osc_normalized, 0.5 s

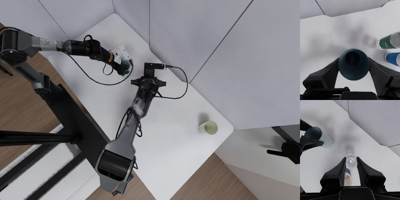R 423 -53 188, 36 38 -85, 70 -71 -2, 28. L 389 121 139, 39 -14 -91, -21 -97 6, 70. Camera 232 -269 832, 19 20 -96, 74 -67 0

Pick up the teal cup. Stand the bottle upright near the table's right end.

[-0.039, -0.409, 0.024, -0.005, 0.005, -0.326, 1.00, -0.031, -0.089, 0.231, -0.295, 0.185, 0.169, 0.40]
